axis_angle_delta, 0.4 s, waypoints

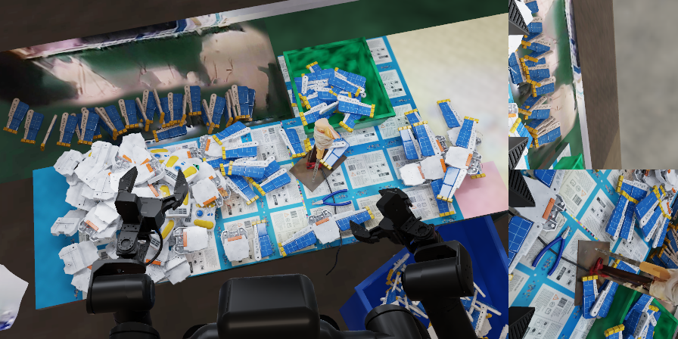R 369 -293 133, 57 36 -74, 64 -76 13, 108. L 479 232 239, 95 -14 -29, -14 -99 1, 108. Camera 9 8 1262, 40 -1 -92, -6 -100 -1

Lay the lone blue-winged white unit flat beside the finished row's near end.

right position: -0.8 3.9 -1.5; rotation: -0.52 0.30 0.80 26.3
